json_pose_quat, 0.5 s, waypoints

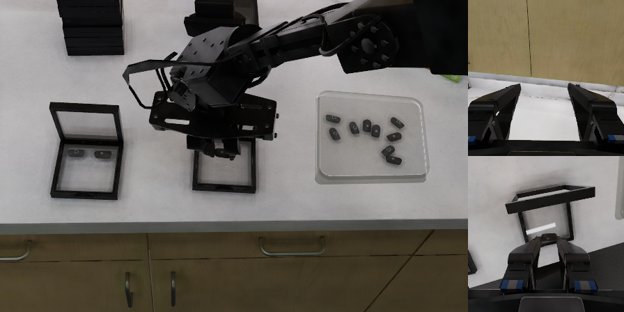R 416 -130 63, 15 -24 -96, -37 -92 17, 21. L 292 313 487, 99 7 10, 7 -100 -2, 65. Camera 1 0 701, 53 -19 -83, -21 -97 9
{"right": {"position": [0.416, -0.130, 0.063], "rotation": [0.103, 0.974, -0.177, 0.098], "gripper": 0.021}, "left": {"position": [0.292, 0.313, 0.487], "rotation": [0.032, -0.670, -0.017, -0.742], "gripper": 0.065}}

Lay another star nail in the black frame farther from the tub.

{"right": {"position": [0.431, 0.004, 0.059], "rotation": [0.071, 0.969, -0.109, 0.208], "gripper": 0.016}, "left": {"position": [0.292, 0.313, 0.488], "rotation": [0.033, -0.669, -0.016, -0.742]}}
